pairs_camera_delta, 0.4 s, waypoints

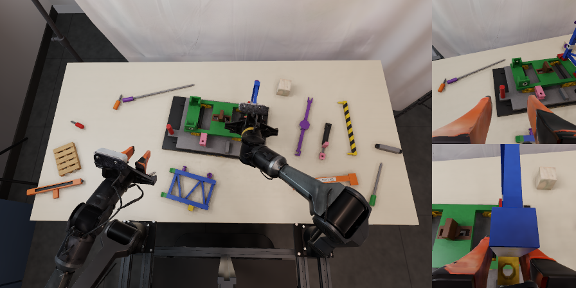R 117 -80 874, 12 -43 90, 99 13 -6, 30. L -213 26 724, 28 -63 73, 95 28 -12, 37. Camera 980, -3 -33 -94

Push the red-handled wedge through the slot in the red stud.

R: position x=+6 y=+46 z=-74 rotation rx=-2.2 ry=-3.2 rz=-2.6 grip=+1 | L: position x=-78 y=-39 z=+65 rotation rx=-12.1 ry=-7.3 rz=-23.1 grip=+9
